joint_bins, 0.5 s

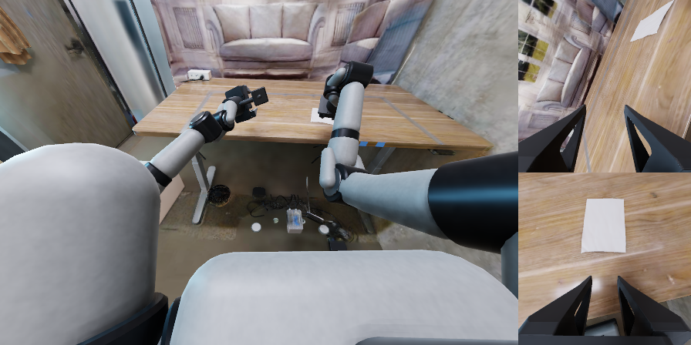R joints -34 -15 18 -97 -6 89 10, 675 -240 66, 62 -17 -76, -27 -96 0, 37. L joints -25 36 -24 -119 -19 21 -22, 661 63 127, 85 -50 -17, -38 -34 -86, 54. Torso joints 520. Base. Camera 62 55 368, 70 -3 -71, -2 -100 2

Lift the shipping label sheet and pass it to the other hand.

128 128 128 128 128 128 128 103 128 128 128 128 128 128 128 152 128 147 136 128
